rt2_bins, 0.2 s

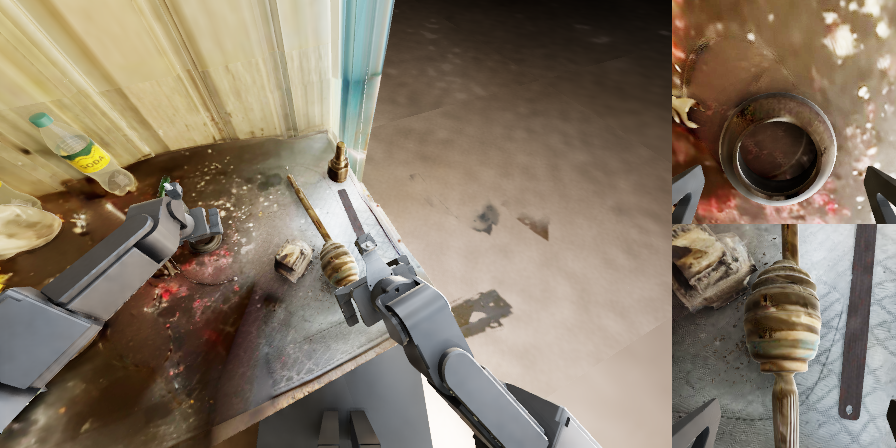R 345 -30 125, 49 26 -83, 46 -89 0, 99. L 492 380 46, 25 9 -96, 34 -94 1, 98. Base. Camera 218 30 572, 50 -1 -87, -1 -100 0

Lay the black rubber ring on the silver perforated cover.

0 128 128 128 128 128 128 1 129 130 113 128 130 129 0 128 128 128
